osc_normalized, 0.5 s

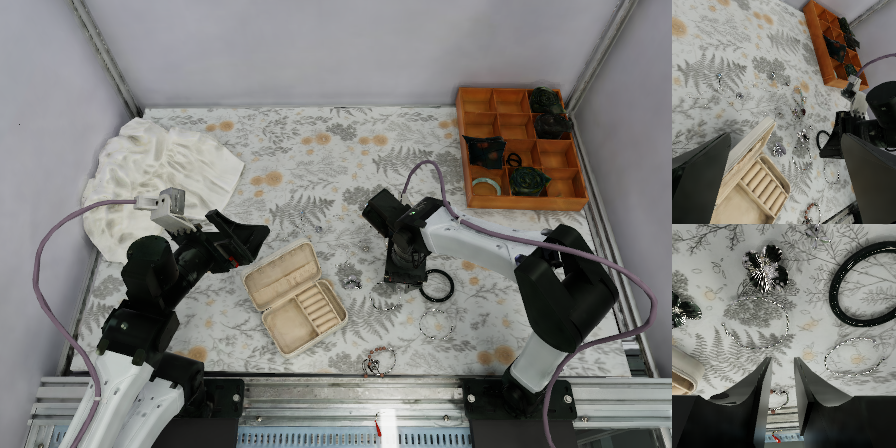R 215 -98 62, 18 -1 -98, -15 -99 -2, 19. L 235 188 243, 87 -44 -20, -23 -73 64, 92. Camera -180 10 971, 51 2 -86, 1 -100 -2

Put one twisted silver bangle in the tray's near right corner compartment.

[-0.001, -0.002, 0.002, 0.002, 0.007, -0.003, 0.57, 0.000, 0.000, 0.000, 0.000, 0.000, 0.000, -1.00]
